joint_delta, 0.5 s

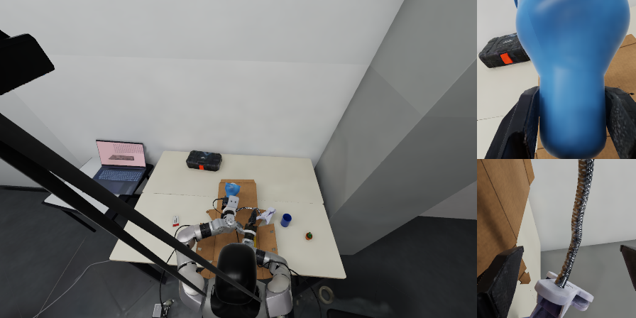R joints -52 -17 68 1 10 79 -63, 384 -71 117, 98 -16 8, -10 -11 99, 79. L joints -83 41 -73 -1 -89 17 69, 435 58 187, 96 4 -27, -4 -96 -29, 45. Camera -79 -15 1034, 69 4 -72, 5 -100 0

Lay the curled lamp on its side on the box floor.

R603521391414500409452503 L500500500500500500500455
